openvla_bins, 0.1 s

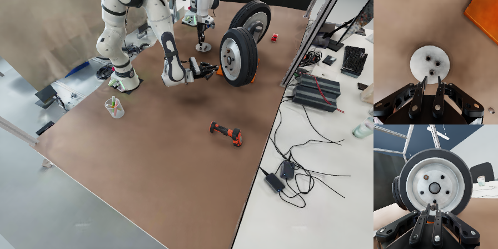R 188 -369 1100, 95 -27 13, 30 91 -30, 20. L 117 -692 1432, 0 60 80, 23 78 -59, 34. Camera 863, -2 -56 -83

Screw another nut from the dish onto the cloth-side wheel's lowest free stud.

128 128 128 128 128 128 1 128 128 128 128 129 129 100
